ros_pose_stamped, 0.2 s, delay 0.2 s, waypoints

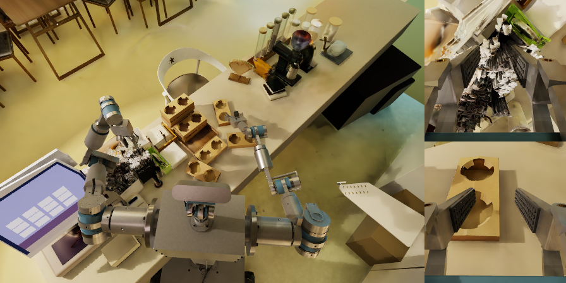R 792 -111 74, 77 23 -60, 29 -96 0, 54. L 412 400 269, 0 0 -100, -2 -100 0, 40. Camera -162 -34 1406, 48 2 -87, 7 -100 2
right_pose: {position: {x: 0.7921, y: -0.1108, z: 0.0744}, orientation: {x: -0.886, y: -0.129, z: -0.442, w: 0.064}}
right_gripper: {position: 0.0543}
left_pose: {position: {x: 0.4120, y: 0.3999, z: 0.2691}, orientation: {x: 1.000, y: -0.012, z: 0.001, w: 0.001}}
left_gripper: {position: 0.0402}

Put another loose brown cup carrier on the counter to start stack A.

right_pose: {position: {x: 0.7766, y: -0.1270, z: 0.0911}, orientation: {x: -0.886, y: -0.129, z: -0.440, w: 0.070}}
right_gripper: {position: 0.0560}
left_pose: {position: {x: 0.4119, y: 0.3998, z: 0.2692}, orientation: {x: 1.000, y: -0.011, z: 0.001, w: 0.000}}
left_gripper: {position: 0.0403}
